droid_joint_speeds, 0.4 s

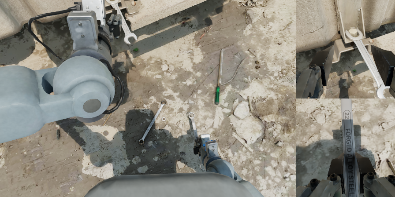R joints -91 55 8 103 39 -24 23, 304 -235 62, 56 5 -82, 10 -100 0, 14. L joints 95 48 -89 -130 -152 -5 -68, 520 110 725, 90 1 -43, 1 -100 0, 50. Camera 101 13 1185, 36 -1 -93, -4 -100 0

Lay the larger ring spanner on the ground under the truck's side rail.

[0.32, 0.10, -0.04, -0.14, 0.03, -0.20, -0.01, 1.00, 0.00, 0.00, 0.00, 0.00, 0.00, 0.00, 0.00, 0.51]
